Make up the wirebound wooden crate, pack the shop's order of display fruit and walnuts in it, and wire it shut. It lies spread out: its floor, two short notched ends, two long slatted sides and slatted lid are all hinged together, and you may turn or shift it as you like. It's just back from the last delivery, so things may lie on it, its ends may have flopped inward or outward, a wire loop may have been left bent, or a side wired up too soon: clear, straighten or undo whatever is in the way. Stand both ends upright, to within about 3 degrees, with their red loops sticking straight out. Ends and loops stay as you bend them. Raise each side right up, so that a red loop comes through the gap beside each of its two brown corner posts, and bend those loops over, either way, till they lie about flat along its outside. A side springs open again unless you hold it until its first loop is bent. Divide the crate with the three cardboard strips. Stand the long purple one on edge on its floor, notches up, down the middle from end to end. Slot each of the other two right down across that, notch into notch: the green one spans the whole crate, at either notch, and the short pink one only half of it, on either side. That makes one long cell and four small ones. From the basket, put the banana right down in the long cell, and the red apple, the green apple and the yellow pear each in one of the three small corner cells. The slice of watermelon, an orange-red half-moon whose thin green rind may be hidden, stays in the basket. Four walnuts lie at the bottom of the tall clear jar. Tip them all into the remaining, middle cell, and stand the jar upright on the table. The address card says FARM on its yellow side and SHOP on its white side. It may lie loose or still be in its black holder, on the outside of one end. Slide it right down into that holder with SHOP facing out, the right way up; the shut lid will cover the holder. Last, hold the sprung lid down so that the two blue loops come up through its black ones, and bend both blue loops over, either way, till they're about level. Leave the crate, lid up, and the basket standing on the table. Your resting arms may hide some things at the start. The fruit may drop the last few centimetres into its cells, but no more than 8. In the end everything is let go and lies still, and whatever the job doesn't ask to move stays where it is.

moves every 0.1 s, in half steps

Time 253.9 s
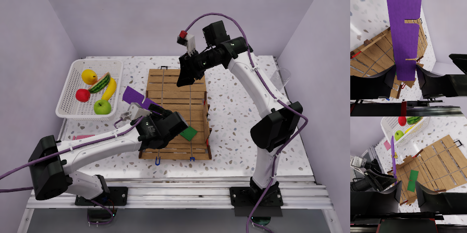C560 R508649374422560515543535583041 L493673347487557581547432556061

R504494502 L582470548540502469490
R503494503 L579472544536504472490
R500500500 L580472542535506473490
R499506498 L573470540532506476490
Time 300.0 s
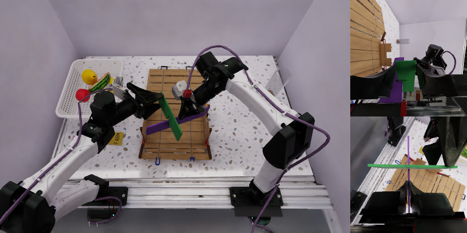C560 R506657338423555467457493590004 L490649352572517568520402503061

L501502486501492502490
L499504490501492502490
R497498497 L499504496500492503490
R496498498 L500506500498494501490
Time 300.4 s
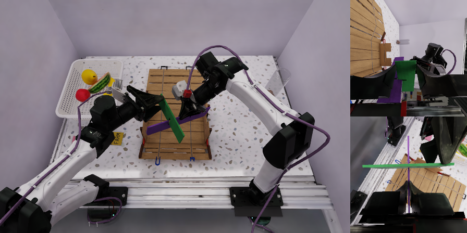C560 R506657338423555468457494590004 L490648350570516570521402502061

R496498498 L500508500
R494496500 L500512500
R494496500 L500516500
R494496500 L497520500
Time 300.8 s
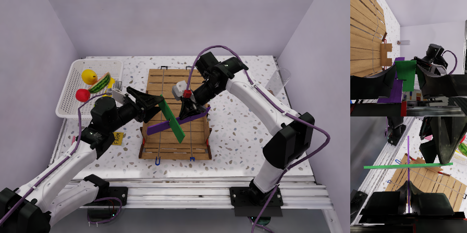C560 R507657338423556467457494590004 L490650350568517571521402504061

R494496500 L498522501
R494496500 L498518501
R493496501 L498516501
R493494501 L498512501
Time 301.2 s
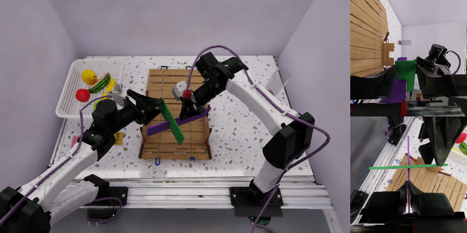C560 R507657337424556467457495590005 L489653349568518571521402504061

R493494501 L497512503
R491494502502498506496 L497514503
R491494502502498506496 L497512503
R491494502502498506496 L498512501
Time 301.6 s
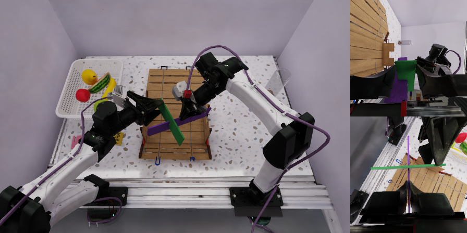C560 R507657337424556467457495590004 L489654349568516571520402503061

R491494502502498506496 L498514501
R491494502501498507496 L498514501
R491494502502498506496 L498514501
R491494502502498506496 L498514501
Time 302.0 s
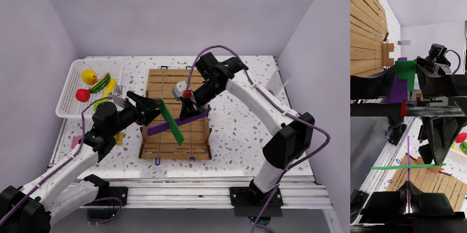C560 R507657337424556467457495590004 L489654349568515571519402503061

R491494502502498506496 L498514501
R491494502502498506496 L500514500
R491494502502498506496 L500514500
R491494502501498507496 L500514500
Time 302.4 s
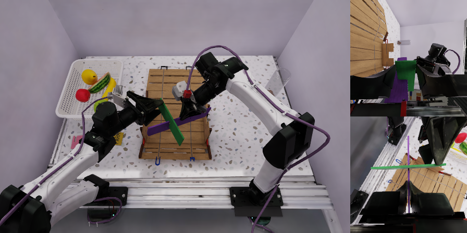C560 R507657337424556467457495590004 L489654349569515571519402502061

R491494502500498506496 L500514500
R493494501 L500514500
R493494501 L500514500
R493494501 L500512500
R493494501 L500512500
R493494501 L499512498
R493494501 L499512498
R493496501 L500512500
R494498502 L500510500
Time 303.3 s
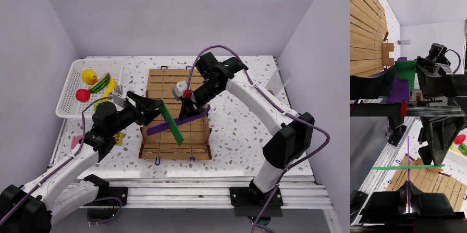C560 R507657337423555467457494590004 L489654349569515571519402502061

R496496501 L500510500
R496496501 L500510500
R496496501 L500510500
R496496501 L500510500
R496496501 L500510500
R496496501 L500510500
R496496501 L500510500
R496496501 L500508500
R496494501 L500506500
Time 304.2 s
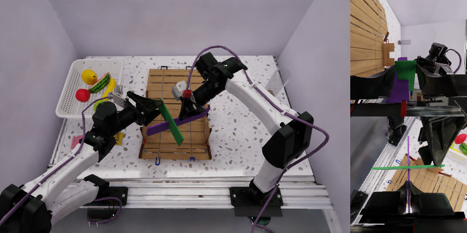C560 R506658337423555467457495590004 L489655349569515571520402502061

R496494501 L500506500
R496494501 L500506500
R497492500 L500506500
R497492500 L501508502
R497492500 L501510502497502500490
R497492500 L503514503496504498490
R498494501 L501516504496504498490
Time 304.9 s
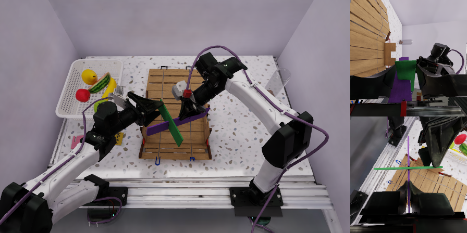C560 R506657337423555466457495590004 L489657350569518570521402504061

R498494501 L503516503497504497490
R497494500 L503506503
R497494500 L501504502
R497494500 L501502502503502495490
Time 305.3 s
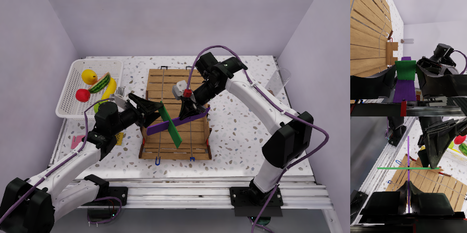C560 R506657338423554466457495590004 L489660350570519569521402506061

R497494500 L500504500503502495490
R497496500 L500504500503502495490
R497496500 L500504500
R497496500 L500504500
